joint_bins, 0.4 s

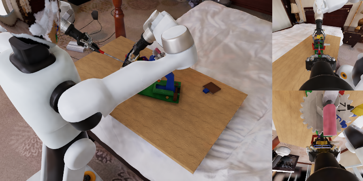R joints 46 72 -85 71 -119 4 69, 467 91 284, -30 51 -81, -86 -52 0, 88. L joints -21 11 52 -123 -67 27 41, 390 218 324, 42 -67 -61, -85 -53 0, 14. Camera -198 -616 1003, 52 49 -70, 69 -72 0

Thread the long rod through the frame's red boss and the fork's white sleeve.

128 128 128 128 128 128 128 118 137 122 123 127 125 128 119 0
